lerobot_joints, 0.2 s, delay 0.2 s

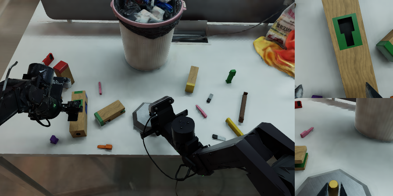R joints 38 116 46 56 5 0, 413 5 69, 80 53 -27, 55 -83 0, 11. L joints -2 92 65 -41 2 -2, 364 292 87, 35 -4 -94, 1 -100 5, 67. Camera -2 12 716, 58 2 -81, 6 -100 2
{"right_j1.pos": 37.6, "right_j2.pos": 115.6, "right_j3.pos": 46.3, "right_j4.pos": 56.2, "right_j5.pos": 5.1, "right_j6.pos": 0.2, "right_grip.pos": 13, "left_j1.pos": -1.9, "left_j2.pos": 92.3, "left_j3.pos": 65.3, "left_j4.pos": -40.6, "left_j5.pos": 1.7, "left_j6.pos": -1.7, "left_grip.pos": 77}

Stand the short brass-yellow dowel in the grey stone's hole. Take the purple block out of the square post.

{"right_j1.pos": 37.6, "right_j2.pos": 115.6, "right_j3.pos": 46.3, "right_j4.pos": 56.2, "right_j5.pos": 5.1, "right_j6.pos": 0.2, "right_grip.pos": 0, "left_j1.pos": -5.0, "left_j2.pos": 106.0, "left_j3.pos": 86.4, "left_j4.pos": -60.3, "left_j5.pos": -0.8, "left_j6.pos": -11.0, "left_grip.pos": 78}
